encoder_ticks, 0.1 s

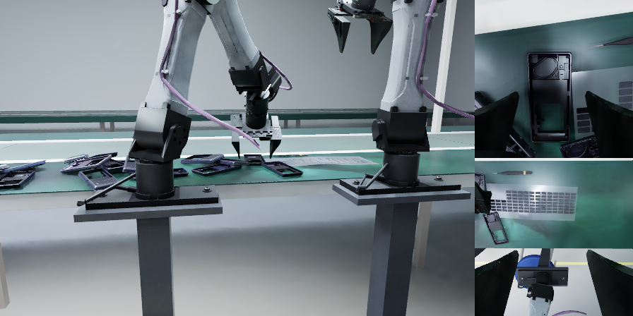R joints -12 86 110 -87 -6 -11, 276 -276 315, 47 1 -88, 1 -100 0, 87. L joints -42 109 62 -9 -20 -28, 348 -19 26, 63 -9 -78, -13 -99 1, 87. Camera -536 176 192, 97 -16 -20, -16 -99 0
1914,3021,3303,1057,1982,1927,87,1575,3287,2759,1942,1818,1731,87

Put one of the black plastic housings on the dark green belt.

1914,3021,3303,1057,1982,1927,87,1577,3288,2755,1937,1821,1731,87
